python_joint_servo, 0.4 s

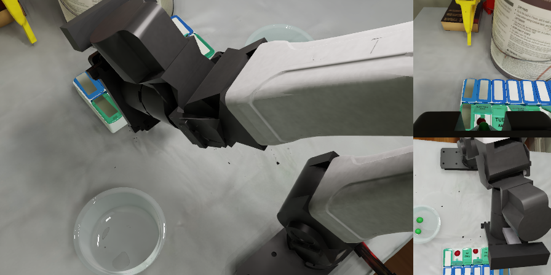R joints 18 65 20 6 13 10, 278 60 47, 78 3 -62, 4 -100 0, 12. Camera -21 186 558, 34 -29 -89, -64 -76 0
arm.servo_j([0.320, 1.142, 0.348, 0.103, 0.224, 0.176])
arm.gripper.move(0.012)

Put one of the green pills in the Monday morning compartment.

arm.servo_j([0.321, 1.180, 0.340, 0.203, 0.254, 0.178])
arm.gripper.move(0.005)
